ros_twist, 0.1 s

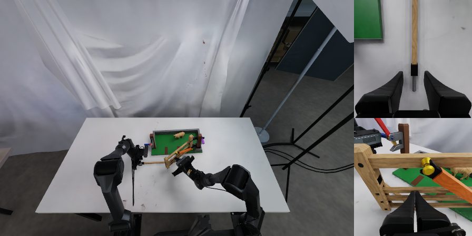R 328 48 92, 73 58 -36, 63 -77 4, 0. L 349 289 32, 0 -18 -98, -100 -3 0, 35. Camera -99 50 967, 66 -1 -75, -2 -100 -1

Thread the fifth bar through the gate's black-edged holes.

right_twist: {linear: {x: 0.000, y: 0.000, z: 0.000}, angular: {x: 0.00, y: 0.00, z: 0.00}}
right_gripper: {position: 0.000}
left_twist: {linear: {x: -0.005, y: -0.004, z: -0.023}, angular: {x: 0.00, y: 0.00, z: 0.00}}
left_gripper: {position: 0.036}
